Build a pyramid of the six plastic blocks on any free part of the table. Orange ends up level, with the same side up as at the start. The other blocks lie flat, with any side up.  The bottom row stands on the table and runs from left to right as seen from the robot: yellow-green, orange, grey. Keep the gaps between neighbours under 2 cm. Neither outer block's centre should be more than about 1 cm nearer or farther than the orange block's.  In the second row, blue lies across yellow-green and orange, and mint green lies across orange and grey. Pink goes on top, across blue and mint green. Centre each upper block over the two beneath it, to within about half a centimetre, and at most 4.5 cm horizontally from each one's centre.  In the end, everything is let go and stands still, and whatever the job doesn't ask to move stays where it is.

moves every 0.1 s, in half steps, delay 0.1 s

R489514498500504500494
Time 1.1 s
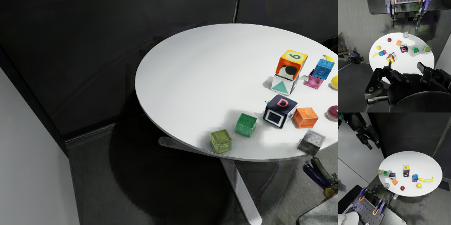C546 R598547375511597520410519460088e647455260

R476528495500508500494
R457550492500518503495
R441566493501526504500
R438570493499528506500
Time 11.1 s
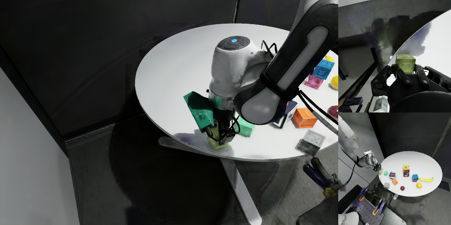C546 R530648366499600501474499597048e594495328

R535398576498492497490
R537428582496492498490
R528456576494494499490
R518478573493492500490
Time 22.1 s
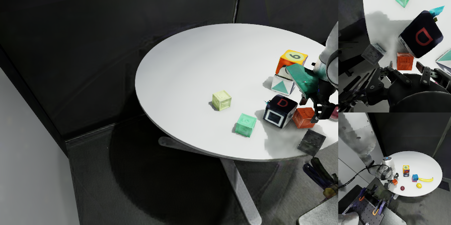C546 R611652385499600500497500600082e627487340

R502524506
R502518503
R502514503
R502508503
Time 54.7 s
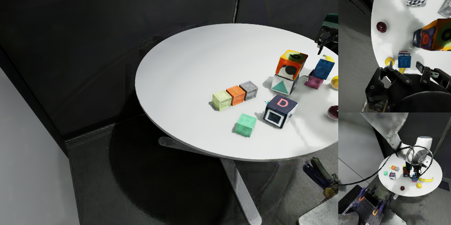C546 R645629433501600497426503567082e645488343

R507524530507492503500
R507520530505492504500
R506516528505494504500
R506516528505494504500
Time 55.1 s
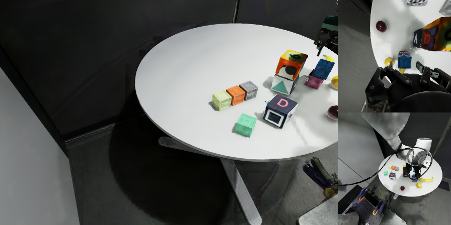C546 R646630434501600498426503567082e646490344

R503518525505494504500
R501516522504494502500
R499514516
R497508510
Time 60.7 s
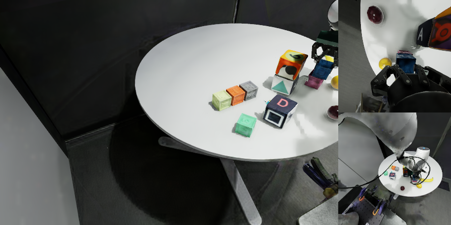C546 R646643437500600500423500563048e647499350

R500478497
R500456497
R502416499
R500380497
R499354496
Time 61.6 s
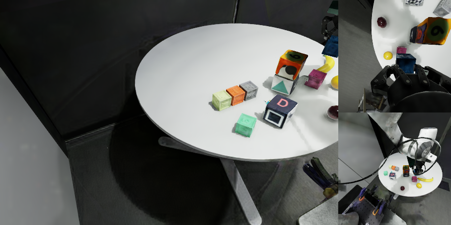C546 R645613438502600501423501564048e645483339

R410418471498512504490
R403440471498512504490
R430466479496510505490
R430474482496512505490
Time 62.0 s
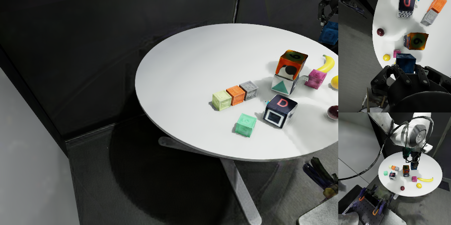C546 R633602435503600501425501566048e641476332

R426478482497514507490
R413476482499514506490
R428480486499510506490
R422480485499512506490
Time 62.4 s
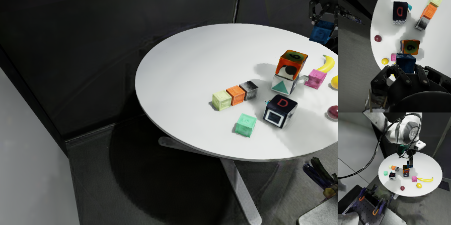C546 R623600432503600501428501570048e637474330

R418484483496514505490
R407486481496516505490
R426488487496512505490
R422492487498512504490
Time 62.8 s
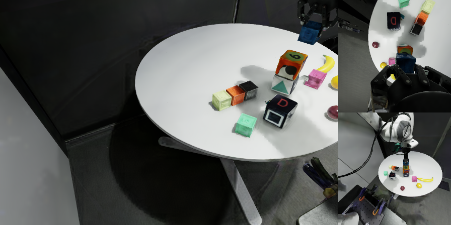C546 R611599430502600501432501573048e634473329

R419494487499514506490
R409496484498516504490
R427496488498512504490
R422502487498512504490
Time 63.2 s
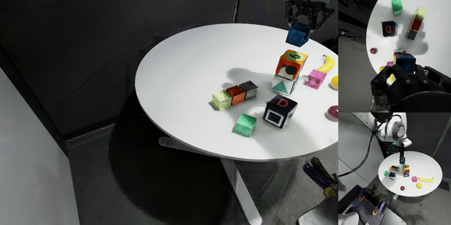C546 R600598427502600501436501577048e630473328

R420508489498514504490
R409512487498514504490
R426512494498512504490
R422520495498512504490
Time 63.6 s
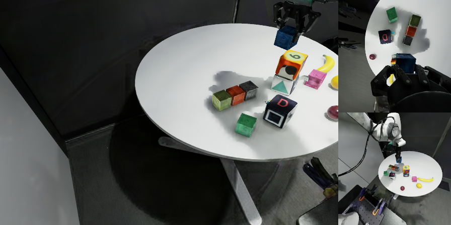C546 R590599424502600501440501580048e626473327

R418528500498514504490
R407534501498514504490
R423528509499512506490
R419534511501512504490
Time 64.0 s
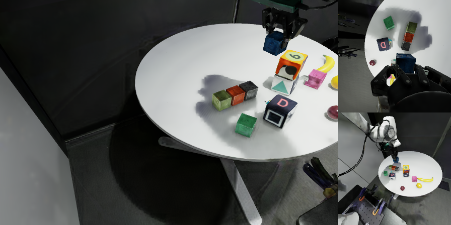C546 R580602420502600500444502583048e622475327

R416540514501512504490
R405548512501514504490
R422540515501510504490
R422550515501512504490
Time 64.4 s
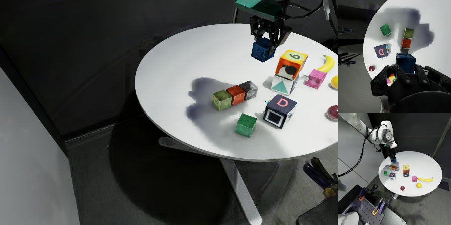C546 R570606417502600499448502585048e618478329

R423556516501512504490
R416564517501514504490
R430554519502510503490
R432564519502510503490
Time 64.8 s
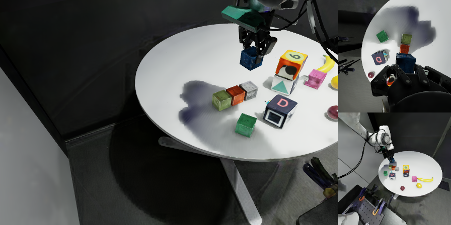C546 R561613415502600499452502588048e613483331

R438572520502510503490
R438582520502512503490
R449568522502508503490
R456570524502508503490
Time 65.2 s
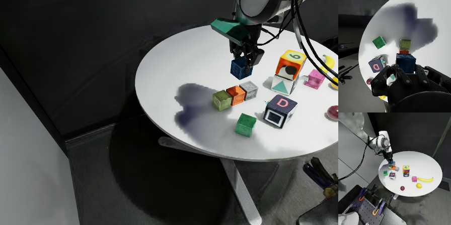C546 R555622414502600499455502589048e609488334

R464568526502508503490
R470566527502508503490
R472562526502506503490
R473556524502506503490
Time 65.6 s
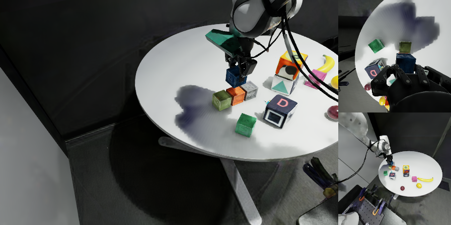C546 R552630414502600499457502590048e606494336

R475542523502506503490
R476536522501506504490
R479530522501504504490
R479530522501504504490
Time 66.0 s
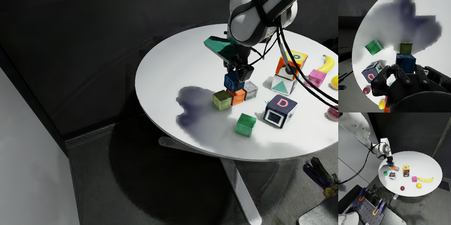C546 R552634414502600499458502591048e604497337

R481532521501504504490
R481534521501504504490
R482534520504504505490
R482528520504504505490
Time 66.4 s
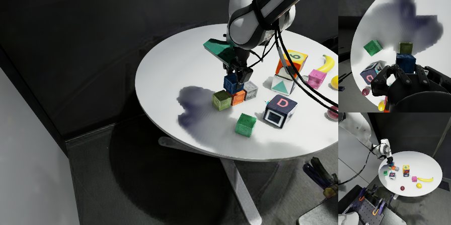C546 R552637415502600499458502591048e604499338

R481522518
R481516518
R481514518
R483512517
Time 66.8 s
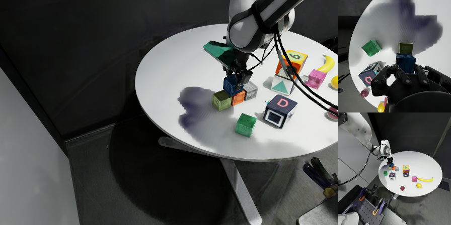C546 R551638415502600499458501591048e603500339

R483512517
R486512515
R488512511
R492508506
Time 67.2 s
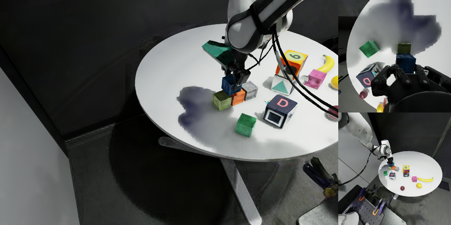C546 R550639417501600501459500591048e603502339

R494504502
hold
R499496498
R500494497
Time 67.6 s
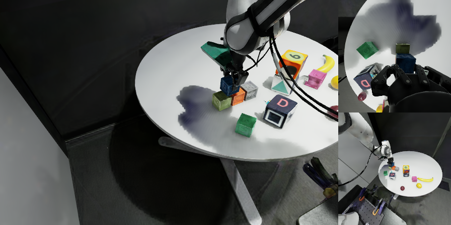C546 R549640418500600501460500591048e603503340

R502496496
R502496496
R504496495
R504496495
R504496495
R504496495
R504502495
R504508495
R504514495
R502518496
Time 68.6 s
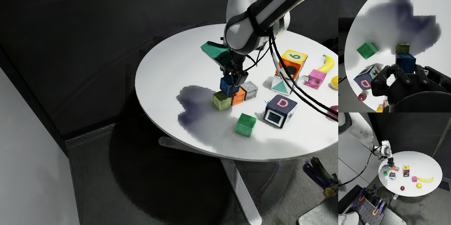C546 R549640417500600500460500592048e603503340

R502520499
R500522500
R500520503
R498516504
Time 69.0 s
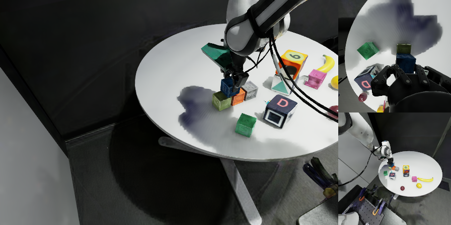C546 R550642416501600500460501592048e602504340

R496512505
R497510507
R497510507
R497510507
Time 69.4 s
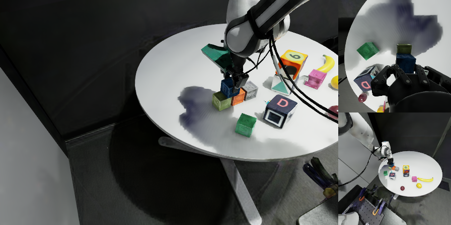C546 R550642416501600500460500592048e602504340

R498508504
R498506504
R498502504
R498500504
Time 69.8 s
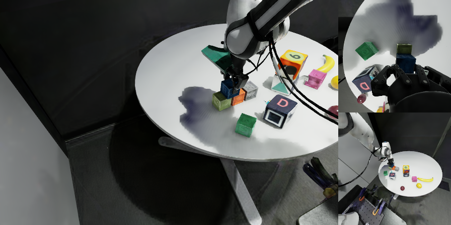C546 R550644417500600500459500591048e602505340

R498500504
hold
hold
hold
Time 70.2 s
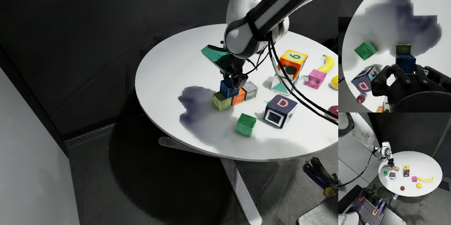C546 R549644417500600500459500591048e602505340

hold
hold
R500500497497500500534
R502500499497500500534
R500500497499500498534
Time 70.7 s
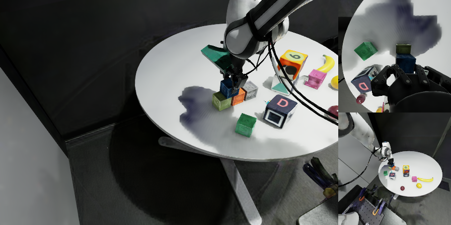C546 R549644417500600500459500591055e602505340

R500498497499500498527
R502498496499500498518
R503498498499500498510
R503498498
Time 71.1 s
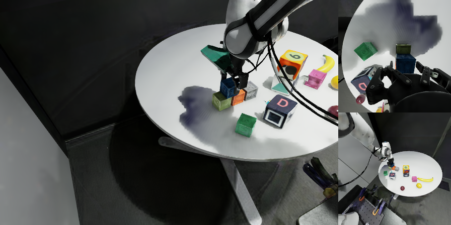C546 R549644417500600500459500591082e602506340

hold
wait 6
R500480500
R500462500
R500424497500498500500
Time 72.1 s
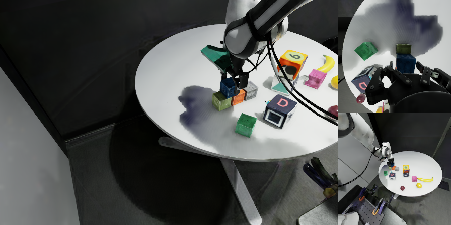C546 R549643417500600500459500591082e602504340

R503392493500496500500
R512380459500484500500
R523382422498472501500
R532418391497466500500
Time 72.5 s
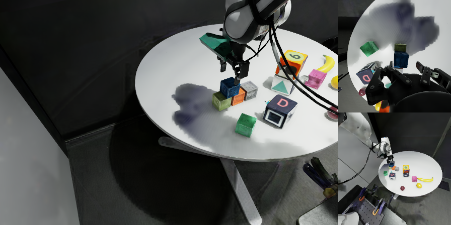C546 R548629417500600501454499589082e604496336

R537450374497462500500
R539474383499464498500
R538496391503462500500
R535510395504460502500
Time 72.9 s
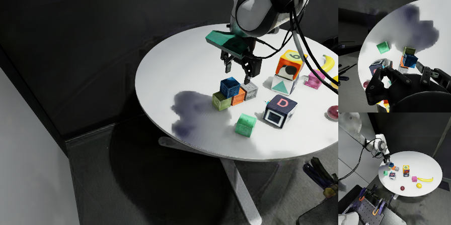C546 R552624402501600498440502580082e607485330

R530512409504464502500
R528526416504464502500
R524534421504464502500
R522540428505464504500
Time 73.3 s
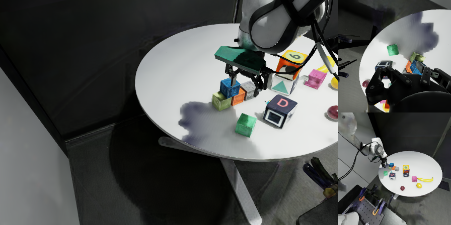C546 R555629390502600498427503568082e608482328

R517546441505468504500
R513546456505474504500
R505546469504478505500
R502544479504482505500
